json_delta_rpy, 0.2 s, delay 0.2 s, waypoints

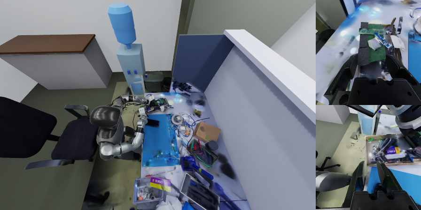R 164 228 55, -21 73 -65, 97 26 -2, 27. L 293 361 48, 76 25 -60, 32 -95 0, 61. Camera 312 -196 892, 1 53 -85, 100 -1 0

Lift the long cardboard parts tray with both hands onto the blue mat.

{"right": {"position": {"x": -5.9, "y": 6.1, "z": 0.0}, "rotation": {"roll": 0.5, "pitch": -0.7, "yaw": 1.2}, "grip": 0.32}, "left": {"position": {"x": 0.0, "y": 0.0, "z": 2.0}, "rotation": {"roll": -0.2, "pitch": -0.2, "yaw": 0.8}, "grip": 0.25}}
